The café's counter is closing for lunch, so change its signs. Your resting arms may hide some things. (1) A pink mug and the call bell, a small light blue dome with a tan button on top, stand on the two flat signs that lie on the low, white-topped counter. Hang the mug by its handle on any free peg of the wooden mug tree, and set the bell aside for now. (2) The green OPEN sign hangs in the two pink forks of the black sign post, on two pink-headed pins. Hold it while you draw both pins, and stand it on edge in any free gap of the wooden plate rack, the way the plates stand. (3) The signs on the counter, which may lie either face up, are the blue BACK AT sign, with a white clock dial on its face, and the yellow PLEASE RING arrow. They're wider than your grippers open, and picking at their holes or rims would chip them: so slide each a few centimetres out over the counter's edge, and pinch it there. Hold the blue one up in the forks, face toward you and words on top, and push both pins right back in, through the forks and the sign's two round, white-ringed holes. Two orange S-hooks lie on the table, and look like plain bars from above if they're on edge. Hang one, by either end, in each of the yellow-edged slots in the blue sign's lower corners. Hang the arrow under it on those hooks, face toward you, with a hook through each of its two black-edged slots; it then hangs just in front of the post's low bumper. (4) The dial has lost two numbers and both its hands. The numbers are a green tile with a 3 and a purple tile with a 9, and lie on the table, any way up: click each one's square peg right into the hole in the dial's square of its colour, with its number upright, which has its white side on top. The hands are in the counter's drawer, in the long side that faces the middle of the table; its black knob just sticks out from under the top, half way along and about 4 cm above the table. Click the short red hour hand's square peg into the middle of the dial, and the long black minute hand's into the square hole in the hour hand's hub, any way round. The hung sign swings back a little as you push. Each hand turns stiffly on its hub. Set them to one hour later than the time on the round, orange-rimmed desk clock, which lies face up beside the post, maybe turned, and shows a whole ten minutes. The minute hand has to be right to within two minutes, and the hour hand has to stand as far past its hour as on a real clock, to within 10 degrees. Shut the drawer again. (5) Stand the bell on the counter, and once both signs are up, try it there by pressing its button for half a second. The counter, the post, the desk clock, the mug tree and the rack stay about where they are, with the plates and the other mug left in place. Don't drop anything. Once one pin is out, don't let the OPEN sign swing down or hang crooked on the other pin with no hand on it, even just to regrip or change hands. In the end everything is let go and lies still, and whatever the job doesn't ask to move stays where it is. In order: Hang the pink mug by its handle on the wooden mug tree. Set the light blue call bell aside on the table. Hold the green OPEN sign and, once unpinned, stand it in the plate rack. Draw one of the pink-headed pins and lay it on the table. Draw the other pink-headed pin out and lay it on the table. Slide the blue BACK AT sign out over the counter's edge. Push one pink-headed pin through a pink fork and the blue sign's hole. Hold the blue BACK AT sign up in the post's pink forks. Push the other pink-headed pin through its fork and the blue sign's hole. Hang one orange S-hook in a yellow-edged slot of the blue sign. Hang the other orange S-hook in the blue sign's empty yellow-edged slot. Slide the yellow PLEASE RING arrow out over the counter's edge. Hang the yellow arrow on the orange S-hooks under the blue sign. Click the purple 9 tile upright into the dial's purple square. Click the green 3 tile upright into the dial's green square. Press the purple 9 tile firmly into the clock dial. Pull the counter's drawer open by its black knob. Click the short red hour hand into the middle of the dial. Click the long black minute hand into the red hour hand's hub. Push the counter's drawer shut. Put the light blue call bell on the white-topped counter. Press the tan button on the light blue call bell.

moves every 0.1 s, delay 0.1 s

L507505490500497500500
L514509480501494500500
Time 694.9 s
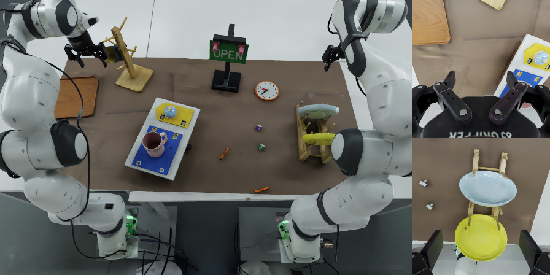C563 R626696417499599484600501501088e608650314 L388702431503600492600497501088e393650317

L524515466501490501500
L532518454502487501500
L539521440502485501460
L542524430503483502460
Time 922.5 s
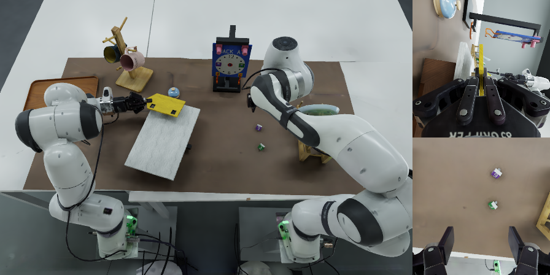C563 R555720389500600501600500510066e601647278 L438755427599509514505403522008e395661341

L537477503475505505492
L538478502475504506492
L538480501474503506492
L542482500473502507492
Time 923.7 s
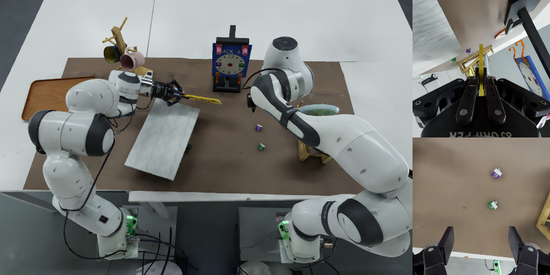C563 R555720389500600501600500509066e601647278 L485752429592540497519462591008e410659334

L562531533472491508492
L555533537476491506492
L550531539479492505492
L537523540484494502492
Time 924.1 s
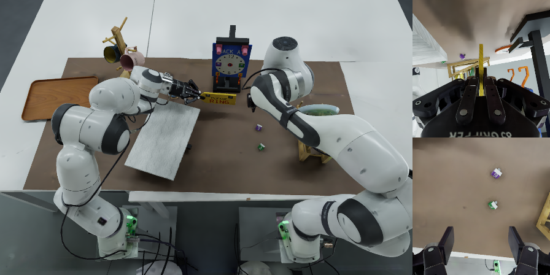C563 R555720389500600501600500510066e601647278 L500761435588547495513486598008e417664340

L528515541489496501492
L516506543493498499492
L510499545496499499492
L504495534
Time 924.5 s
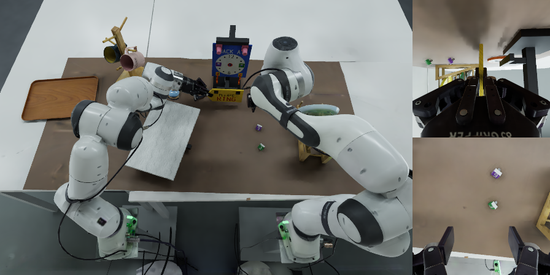C563 R555720389500600501600500510066e601647278 L508767444587549495507497600008e424674348

L501494522
L500494510498502498492
L500493504498502498492
L500492501497503498492
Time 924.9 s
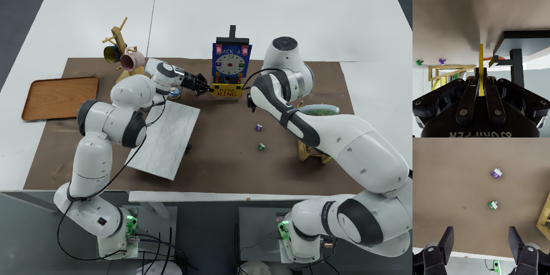C563 R555720389500600501600500510066e601647278 L509768451587549497506497600008e425678351

L500493502498502498492
L500496502
hold
L501502500
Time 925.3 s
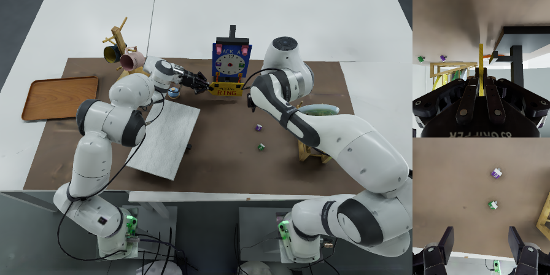C563 R555720389500600501600500510066e601647278 L509766452588548494507498600008e424679352

L502501499
hold
hold
hold
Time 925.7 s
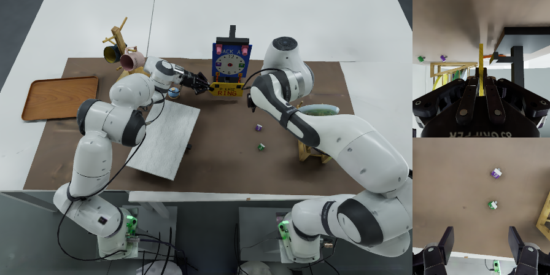C563 R555720389500600501600500510066e601647278 L509766451588547494508499600008e424679353

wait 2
L499499500500501501492
L498498500
L499497503
L499498507
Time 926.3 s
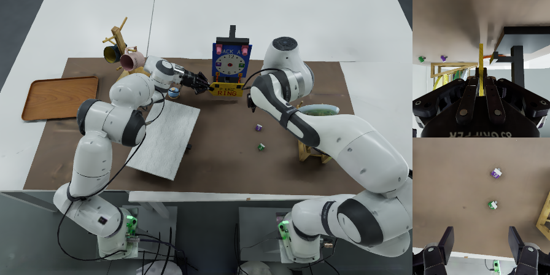C563 R555720389500600501600500510066e601647278 L509766452587548493508498600008e424679353

L500499509
L500500510
L501502510
L501503510
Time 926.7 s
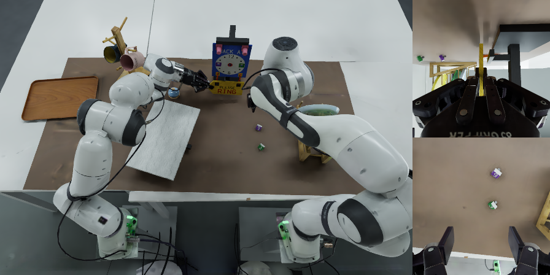C563 R555720389500600501600500510066e601647278 L509765454587548494508498600008e424680354

L501503511
L501503510
L501502507
L501502504
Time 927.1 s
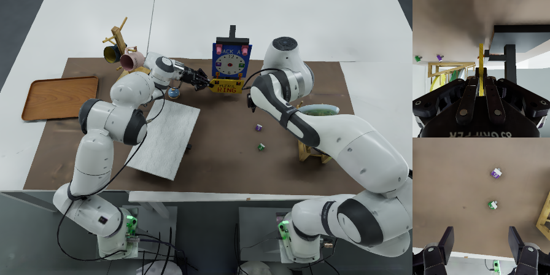C563 R555720389500600501600500510066e601647278 L509765456587548494508498600008e424682355

L501502502
hold
hold
hold
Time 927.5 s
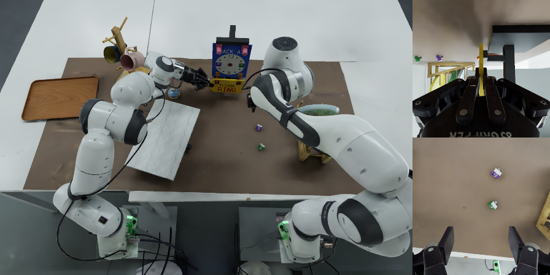C563 R555720389500600501600500510066e601647278 L509765457587548493508499600008e424683356

hold
hold
hold
hold
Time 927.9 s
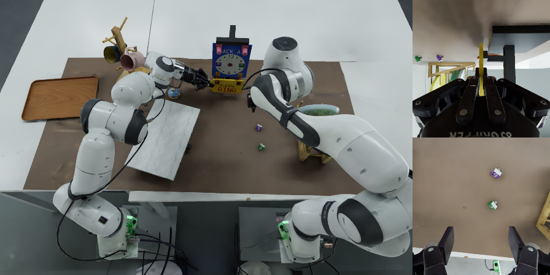C563 R555720389500600501600500510066e601647278 L510766457587548493509499600008e424683356

hold
L499501501
L499503501500500499492
L499505501
L500507501
L501505501
L501503501
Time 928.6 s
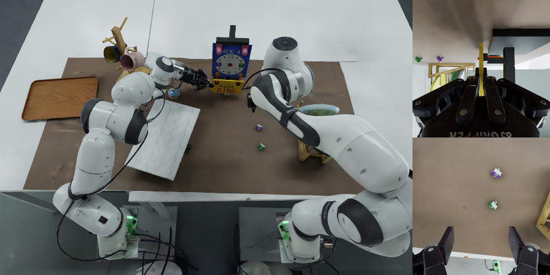C563 R555720389500600501600500510066e601647278 L509767457587548492509500600008e424684357

hold
hold
L502500501501500499516
L502500501501500499516
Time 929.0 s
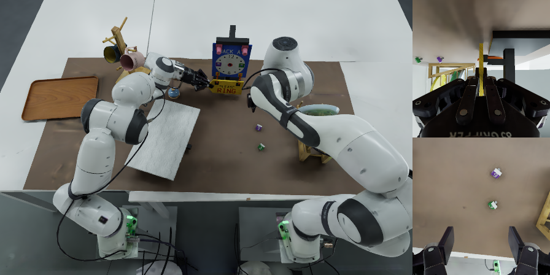C563 R555720389500600501600500510066e601647278 L509768457587548492509500600008e424684357

L502500501501500499516
L501500500501500499505
hold
hold
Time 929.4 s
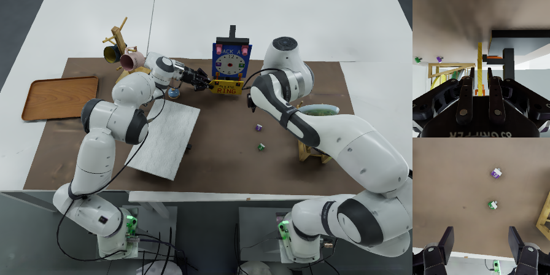C563 R555720389500600501600500510066e601647278 L509767457587548492509499600024e424685357

hold
hold
hold
hold
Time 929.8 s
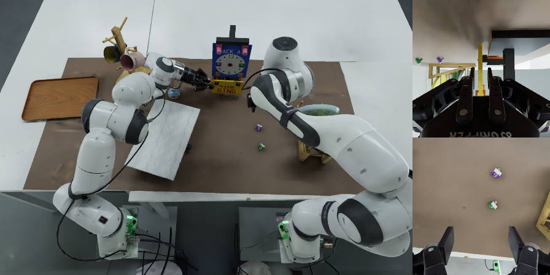C563 R555720389500600501600500510066e601647278 L509768457587548492510499600024e424685357

hold
R501510503502503499500 L492495500
R502519505505507498500 L484491500
R503531508508511496482 L476487500
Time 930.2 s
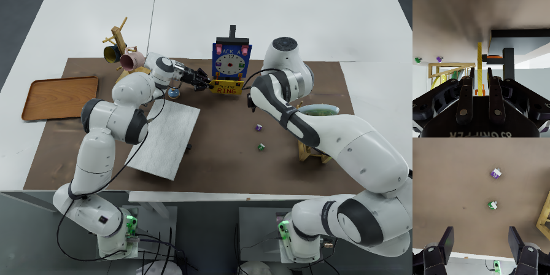C563 R555721390501600501600499508066e601647278 L509767458588547493509498600024e424685357

R504539508511515495482 L471482498
R504544509513517494482 L472481487
R506545509514519493500 L474481476
R508547510515520493500 L479484465
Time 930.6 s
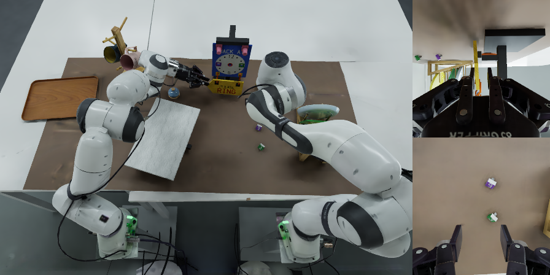C563 R555732393506599511600495492048e600647277 L503764460589546494508498600024e421683357

R510549512515521493500 L482486458
R511553513515520493500 L486490463499501503500
R510558513514520494500 L490494470499501503500
R507560514511517495500 L493498478499501503500
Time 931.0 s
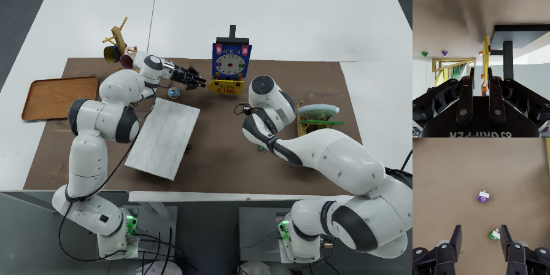C563 R558746395518595525595490470048e596648277 L499760454589545494508498600024e418676353

R503562514509515496500 L495501484499501503500
R499557514506511498500 L496502488499501503500
R496552514504509500500 L496501489500501503500
R494546513502507501500 L496500490500501503500
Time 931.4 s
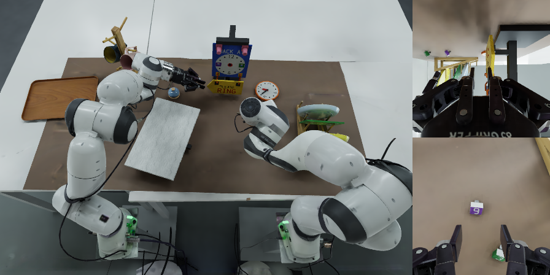C563 R561762397529590533588488455048e592648283 L498760451589545493508499600024e418674351

R494542513502507502500 L496499493500501503500
R493530511500505502500 L496499496
R491520509499503503500 L497500499
R491510509498501503500 L499501501
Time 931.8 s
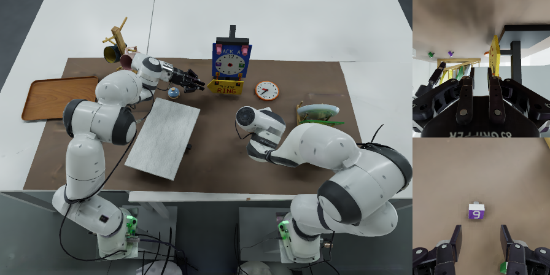C563 R562774397532588534585488449048e591647292 L497759449588547492509498600024e417673350

R490504510 L500502502
R491502511 L501502502
R491502510 L501502502
R492503509 L501502502
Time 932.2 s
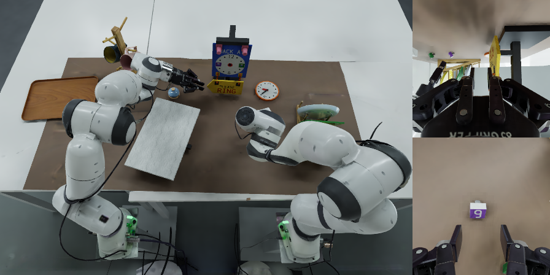C563 R561773398532589534585489449048e591647295 L497759449588547493509498600024e417672349

R495504506 L501502502
R497504503 L501502502
R499503501 L501502502
L501502502
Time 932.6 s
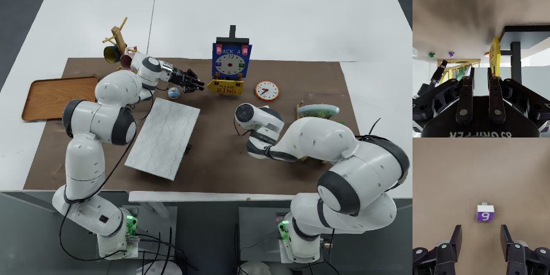C563 R560775400530590532585490449048e592648298 L497759449588547493509499600024e417672349

L501501502
R501498498 L501500502
R501498498 L501500502
R502498499 L501499503
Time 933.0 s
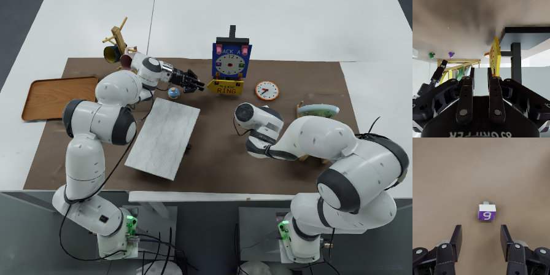C563 R559775400530590532585490449048e592648299 L497760449588547492509499600024e418672350

R502498499 L501499503
R502498499 L501499503
R502498499 L501499502
R502498499
R502498499
R502498499
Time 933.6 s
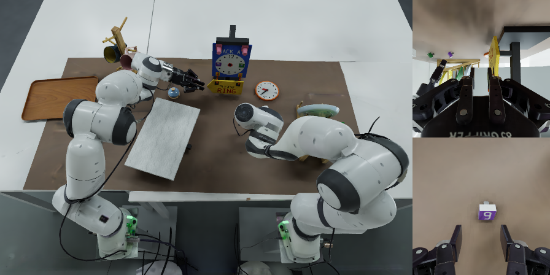C563 R559775400530590532585490449048e592648299 L497759449588547493509499600024e418673350

R502498499
R502498499
R502498499
R502498499
R508505501500500504500
R513511503500501508500
R514514505499500510500
R514515506499500509500
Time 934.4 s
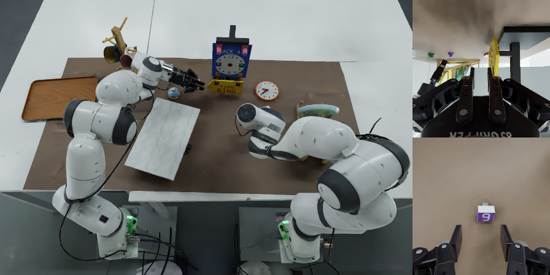C563 R561776401527590533585493448048e592648298 L497760450588547493509499600024e418673350

R510514506498499507500
R506513506498498505500
R502511506498498504500
R500513506498498504500
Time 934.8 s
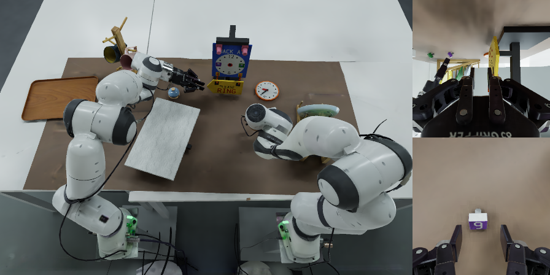C563 R565779402523592533585498447048e593648299 L497760450588547493509499600024e418673350

R499515507498498503500
R499516506498498503500
R497518505497499504500
R495520504497499505500
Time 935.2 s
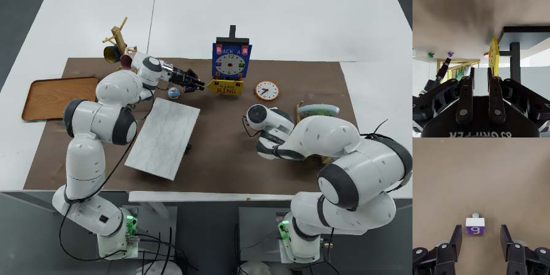C563 R566779402524591534585497448048e594648300 L497760450588547493509499600024e418673350

R494518504497500505500
R494516504497500505500
R494514504497500504500
R494512504497500504500
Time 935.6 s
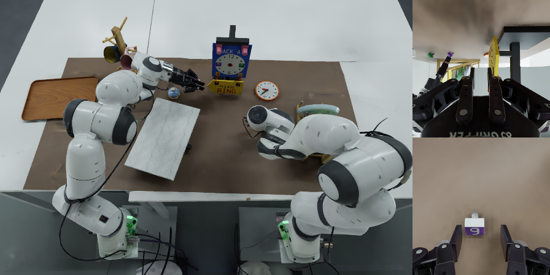C563 R566781402523591534586498448048e594648302 L497760450588547493509499600024e418673350

R494512505497500504500
R494512505497500504500
R495511505497500504500
R495509504498500503500
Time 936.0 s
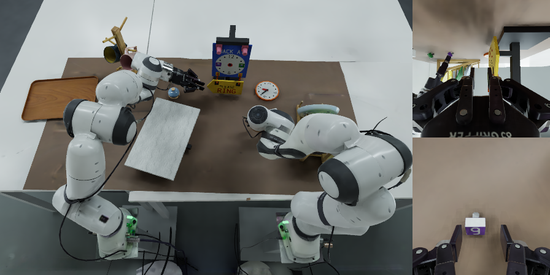C563 R566783403521592533586499448048e595648304 L497760450588547493509499600024e418673350

R496506503
R497502502
hold
R500497500
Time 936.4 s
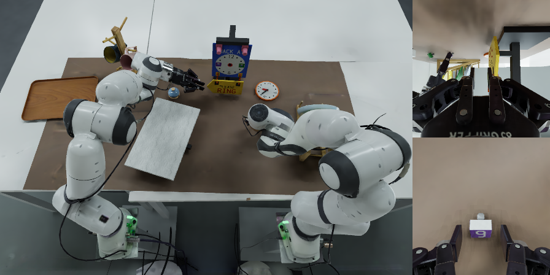C563 R565785404519593531586500448048e596649307 L497760449588547493509499600024e418673350

R502497499
R502497498
R502497498
R502497498
R502497498
R502497498
R502497498
R502497498
R502497498
R502498498
R502498497
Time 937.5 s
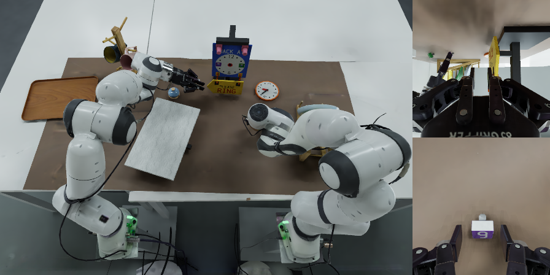C563 R565784404519593532586500448048e596649307 L497760449588547492509499600024e418673350

R501499498
hold
hold
hold
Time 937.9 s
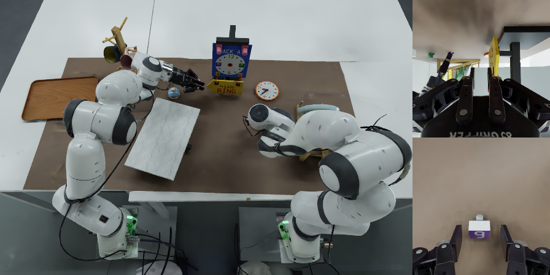C563 R565784404520593532586500448048e596648306 L497760449588547492509499600024e418673350

hold
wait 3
R499501500499500500460
R499501500499500500460
R499501500499500500460
